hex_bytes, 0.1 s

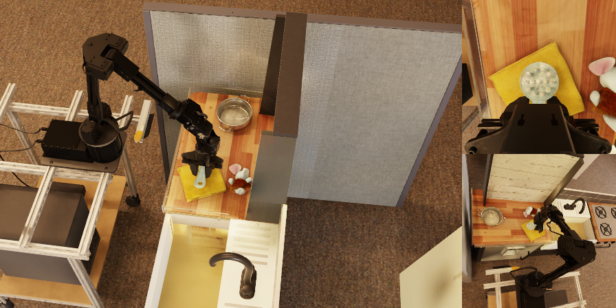R -66 1163 762, -4 100 1, 99 4 -15, 20. Camera 1209, 0 82 57, 100 0 0

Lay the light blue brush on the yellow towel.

800804820800800800FFF
